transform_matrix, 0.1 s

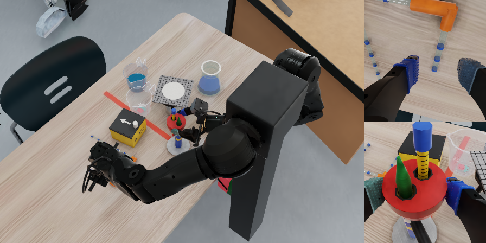R 271 -11 137, 85 42 -32, 44 -90 1, 62. L 361 243 61, 27 -6 -96, -23 96 -13, 41. Camera -186 544 1206, 35 -44 -83, -78 -63 1
right matrix: 0.284 0.439 0.852 0.271 0.144 -0.898 0.415 -0.011 0.948 0.005 -0.318 0.137; gripper: 0.062
left matrix: -0.935 -0.230 0.272 0.361 -0.256 0.965 -0.064 0.243 -0.247 -0.129 -0.960 0.061; gripper: 0.041

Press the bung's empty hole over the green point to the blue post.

right matrix: 0.316 0.440 0.841 0.268 0.160 -0.898 0.409 -0.013 0.935 0.005 -0.355 0.122; gripper: 0.021
left matrix: -0.934 -0.231 0.272 0.361 -0.257 0.964 -0.064 0.243 -0.247 -0.130 -0.960 0.061; gripper: 0.042
